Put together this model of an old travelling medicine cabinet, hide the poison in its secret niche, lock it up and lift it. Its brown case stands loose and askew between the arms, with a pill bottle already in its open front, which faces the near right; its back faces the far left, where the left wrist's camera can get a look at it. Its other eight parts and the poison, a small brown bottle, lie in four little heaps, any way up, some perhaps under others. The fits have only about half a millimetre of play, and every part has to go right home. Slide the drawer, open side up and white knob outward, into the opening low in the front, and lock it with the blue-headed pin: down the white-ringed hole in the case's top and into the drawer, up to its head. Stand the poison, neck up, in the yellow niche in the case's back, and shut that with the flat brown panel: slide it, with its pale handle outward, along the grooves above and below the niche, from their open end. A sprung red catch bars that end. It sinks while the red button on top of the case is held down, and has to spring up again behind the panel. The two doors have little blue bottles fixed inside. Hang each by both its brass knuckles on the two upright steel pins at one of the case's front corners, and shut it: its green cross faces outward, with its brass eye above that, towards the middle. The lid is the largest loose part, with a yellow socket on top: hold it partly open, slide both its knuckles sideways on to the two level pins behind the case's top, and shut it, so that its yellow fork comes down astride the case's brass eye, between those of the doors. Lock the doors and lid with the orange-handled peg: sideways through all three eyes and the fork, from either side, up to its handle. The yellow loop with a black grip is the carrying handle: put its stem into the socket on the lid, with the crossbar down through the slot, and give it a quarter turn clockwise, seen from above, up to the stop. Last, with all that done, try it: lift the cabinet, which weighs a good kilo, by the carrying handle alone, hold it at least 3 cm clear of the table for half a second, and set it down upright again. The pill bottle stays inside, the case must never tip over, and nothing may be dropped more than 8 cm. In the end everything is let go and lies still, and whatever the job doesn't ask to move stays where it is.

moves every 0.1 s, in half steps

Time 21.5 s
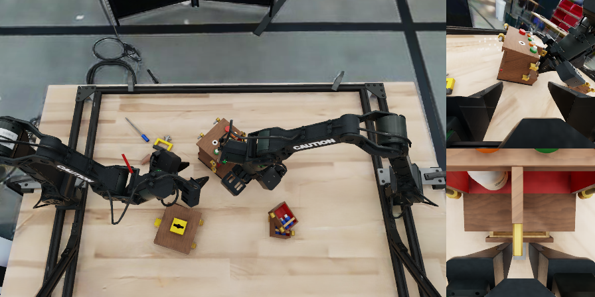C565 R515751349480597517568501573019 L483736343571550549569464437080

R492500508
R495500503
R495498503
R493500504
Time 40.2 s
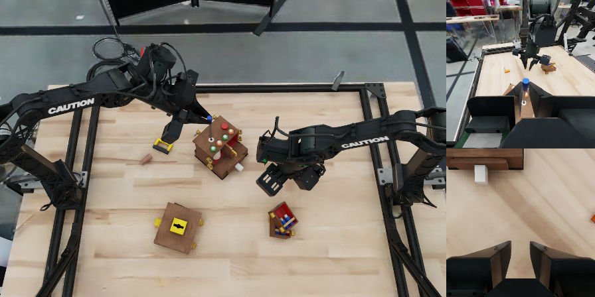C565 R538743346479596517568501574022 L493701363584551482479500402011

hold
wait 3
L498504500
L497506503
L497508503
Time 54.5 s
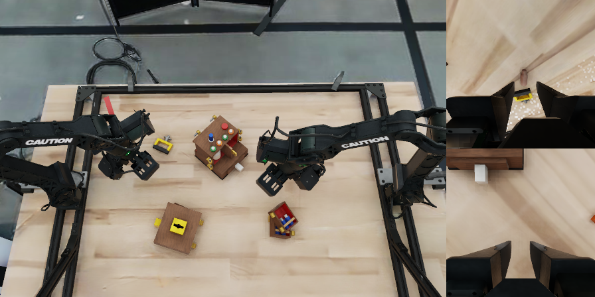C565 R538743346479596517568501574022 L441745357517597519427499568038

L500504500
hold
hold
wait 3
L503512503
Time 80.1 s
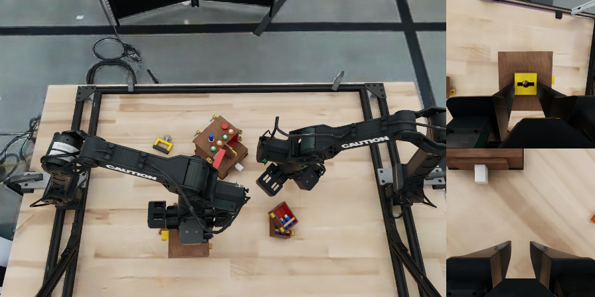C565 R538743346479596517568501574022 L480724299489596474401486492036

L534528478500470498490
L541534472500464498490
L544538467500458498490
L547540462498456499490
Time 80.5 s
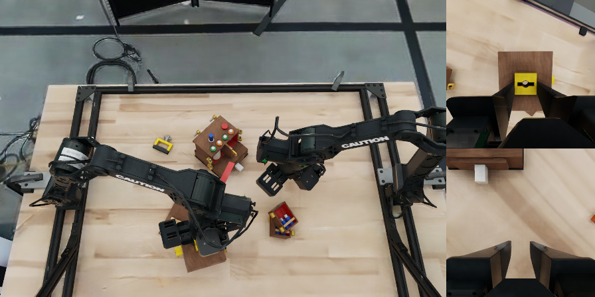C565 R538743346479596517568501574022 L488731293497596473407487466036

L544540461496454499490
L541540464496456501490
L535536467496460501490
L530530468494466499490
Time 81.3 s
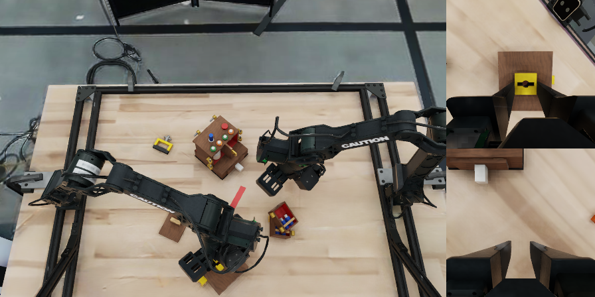C565 R538743346479596517568501574022 L498742284508595471427486434036

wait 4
L500502498
L500504500
L500504500
L500504500
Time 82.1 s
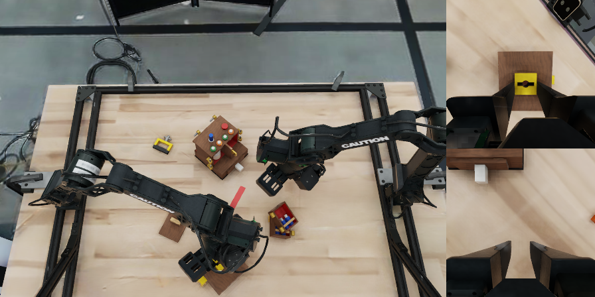C565 R538743346479596517568501574022 L498742284508595471427486434036

L502504500
L500506500
L500506500
L500500500
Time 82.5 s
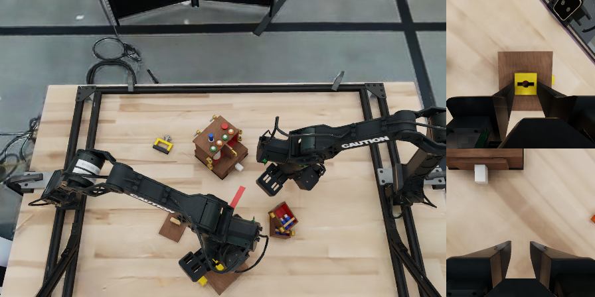C565 R538743346479596517568501574022 L498743284508595471427486434036

L500500500
hold
hold
L500502500500500500514
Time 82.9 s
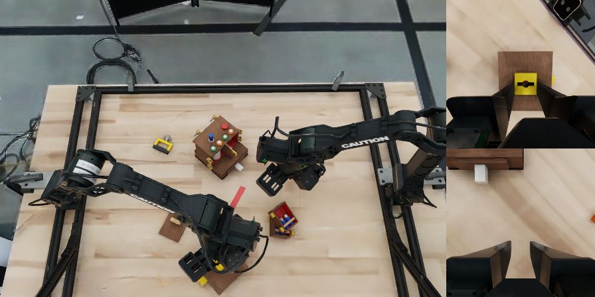C565 R538743346479596517568501574022 L498743284508595471427486434036

L500502500500500500512
L500502500500500500510
hold
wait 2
L499484504
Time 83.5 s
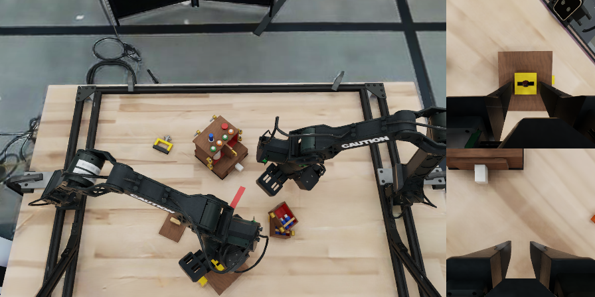C565 R538743346479596517568501574022 L498743284508595471427486434046

L496474509
L495458514500500500485
L495454515500500500485
L498470509500500500491
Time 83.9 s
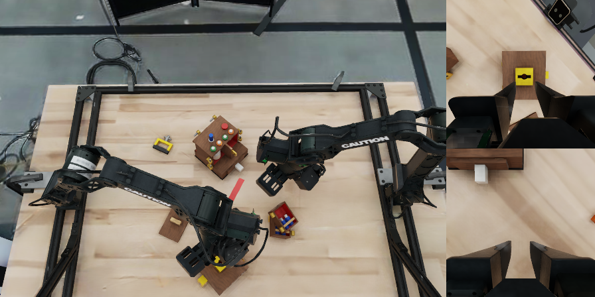C565 R538743346479596517568501574022 L497735286508595471427486433033

L500488502
hold
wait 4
L485512516506492507500
L447538554522474524500
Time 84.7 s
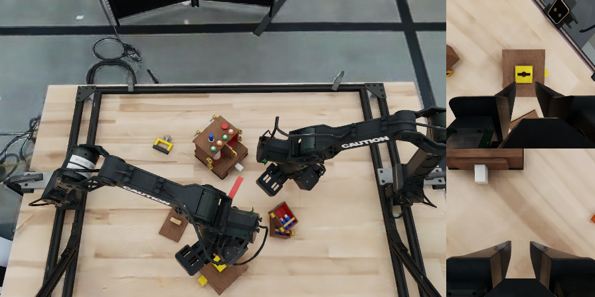C565 R538743346479596517568501574022 L495736288506596474429485431032

L399560594541456544500
L374558618555448549500
L372540610556454544500
L409518577539470528500
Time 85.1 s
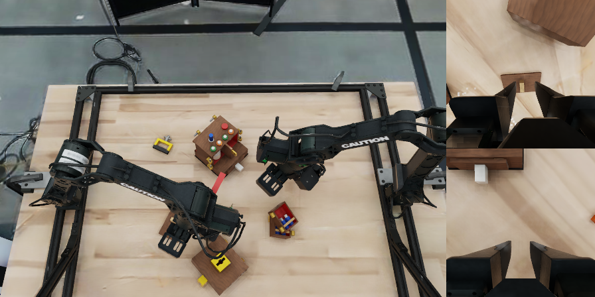C565 R538743346479596517568501574022 L472744309479598507457497410032

L462506531517488510500
L493502506
hold
hold
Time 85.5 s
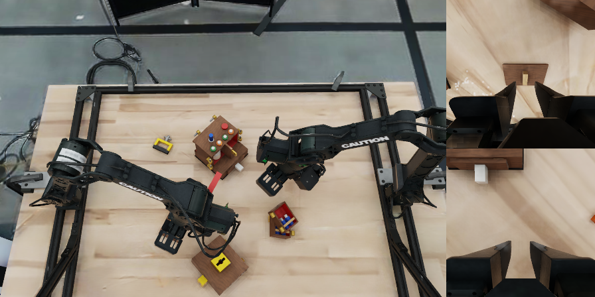C565 R538743346479596517568501574022 L469745312477597510460500408032

hold
hold
L496510501
L492522500
L490524502502502501500
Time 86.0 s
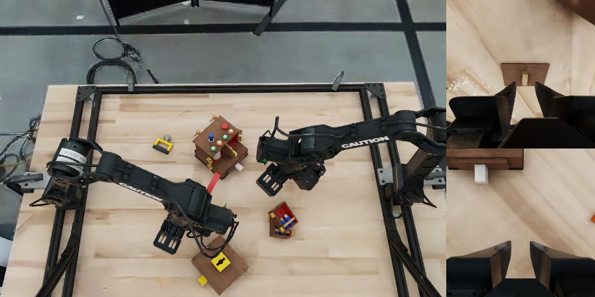C565 R538743346479596517568501574022 L468747312477597510460500408032

L494524501
L492528502
L497520503
L499512502
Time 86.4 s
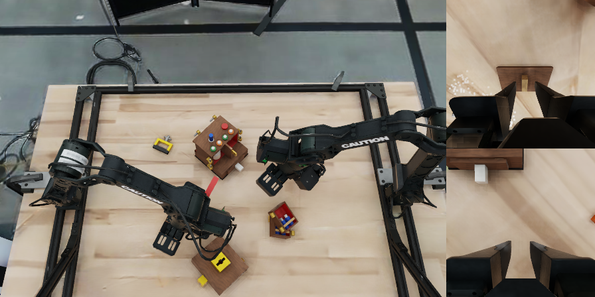C565 R538743346479596517568501574022 L468751312477597511459501409032

L499512502
L497510503
L498508500
L500502500500500500467
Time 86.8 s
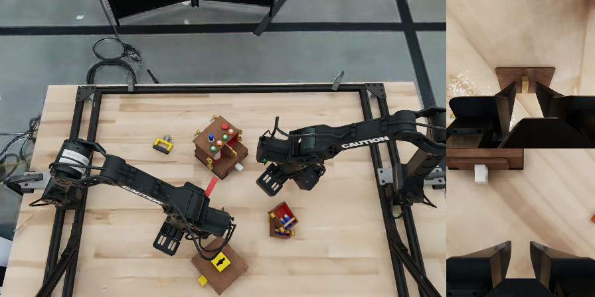C565 R538743346479596517568501574022 L467753312477597511459500409026

L498502500500500500467
L498500500500500500480
L500500500500500500491
L500500500500500502491
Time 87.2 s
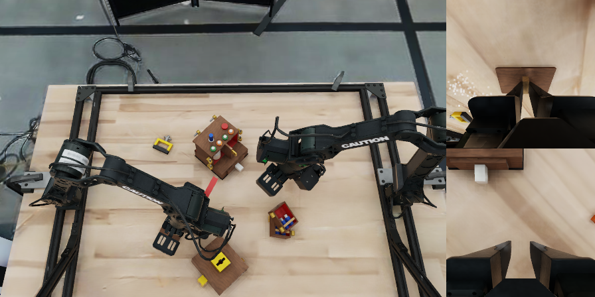C565 R538743346479596517568501574022 L467753312477597511459500409010

L500500500500500500491
L500494500
L498490500
L500474502
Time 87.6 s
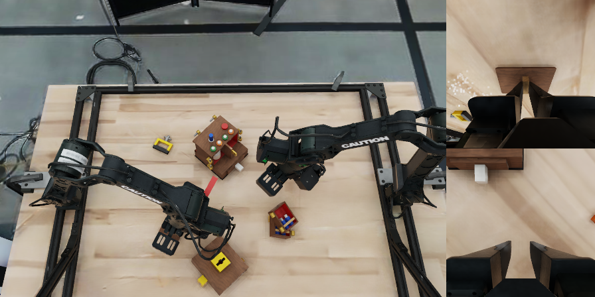C565 R538743346479596517568501574022 L467752312477597511459500409010

L499462502
L500452500
L498446500
L500464500
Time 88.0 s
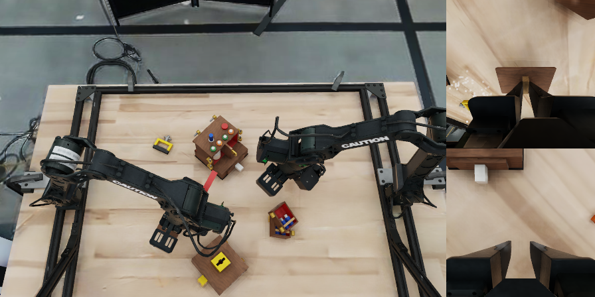C565 R538743346479596517568501574022 L467742312477597511459500409010

L500488500
hold
hold
hold
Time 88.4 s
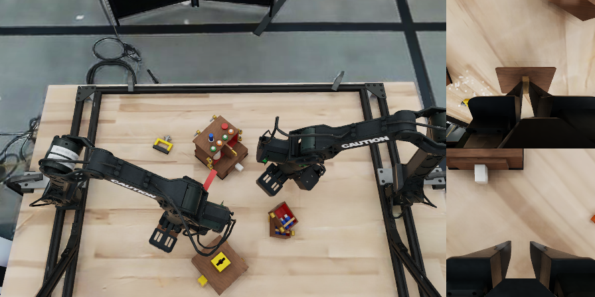C565 R538743346479596517568501574022 L467742312477597511459500409010

hold
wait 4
R491494506500500500478 L501498506497502495491
R483488514500502502478 L502498510493502489491
R479484517501502504489 L499500515491502488491
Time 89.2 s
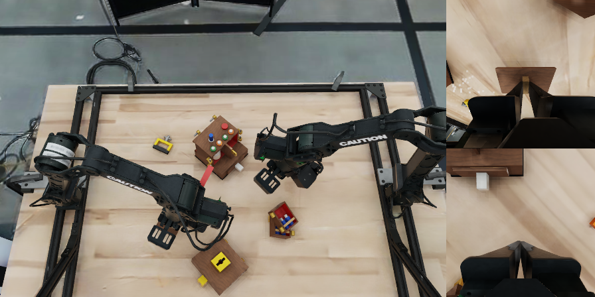C565 R535741348479596518568502573000 L467742314481598509458500409010

R479484517501502506500 L501500512491502488491
R486490511 L500500508494502491491
R486490509 L502498508496502493491
R482488512501502504500 L502498508494502491491
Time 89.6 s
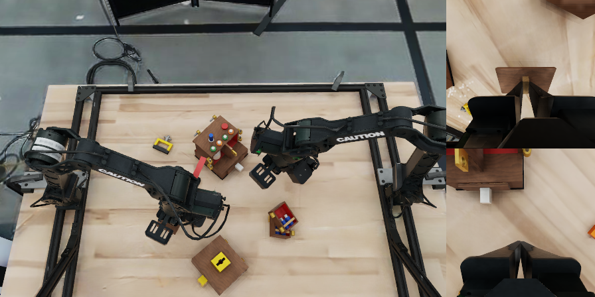C565 R532739350477595519569503572000 L467742315487599504457499410010

R479484517501502506500 L500498510493502489491
R479484517501502506500 L500500510493504489491
R477484516 L498500511494502491491
R479486517501502504500 L498500509494502491491
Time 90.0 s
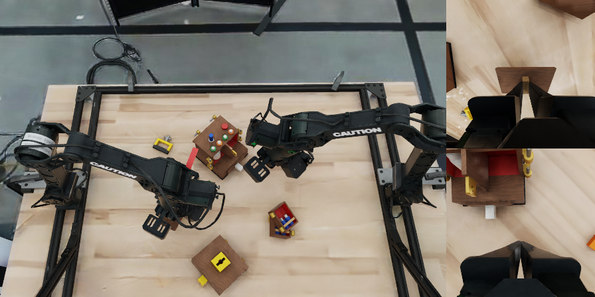C565 R528736354474594520570505571000 L467742318494600500456497410010

R483488514501502504500 L499498506494502491491
R483486514501502504500 L502498508494502491491
R479486515501502506500 L500500508494502491491
R479486515 L500500508494502491491
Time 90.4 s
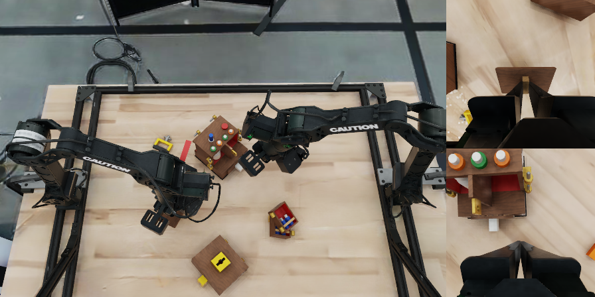C565 R524733357471593521571506570000 L467742319500600496455496411010

R479484515501502506500 L500498508493504489491
R479484515 L500498508493502489491
R479484517501502504500 L500498510494502491491
R477484516499502506500 L500498510496502491491
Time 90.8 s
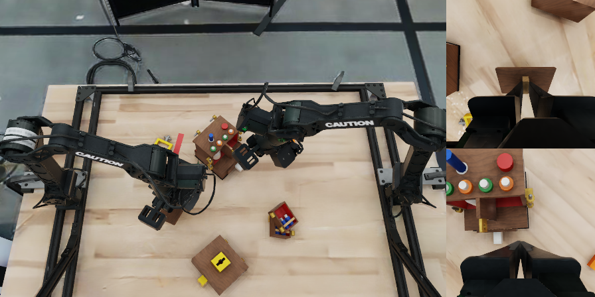C565 R520730360468592522572508569000 L467741321506599491454495412010

R484488512 L501498506496502493491
R486490511501502504500 L501500506496502493491
R483486514 L500500508494502493491
R479486515501502504500 L498500509494502491491
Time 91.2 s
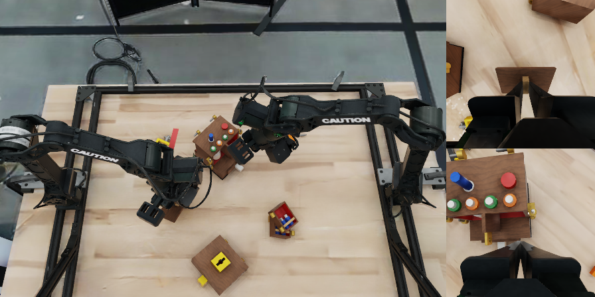C565 R516728362466591522572510568000 L467741323511599488452495412010

R477482516501502506500 L500498508493502489491
R479484515501502506500 L500498508494502491491
R479484515 L500498510494502491491
R479486517501502504500 L500500510496502491491
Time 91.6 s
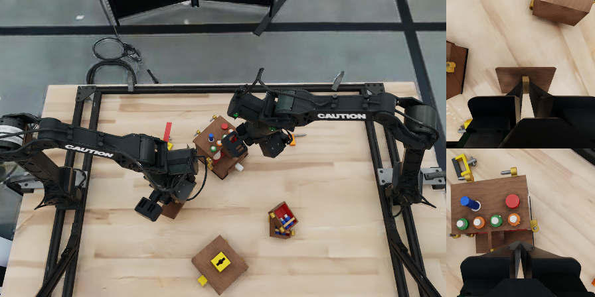C565 R512725366463590524573512567000 L467741324517597484451494413010

R486488511 L499500506496502493491
R484490512501502504500 L499498506496502493491
R483488514501502506500 L500498508494502491491
R479486517501502506500 L498500511493502489491
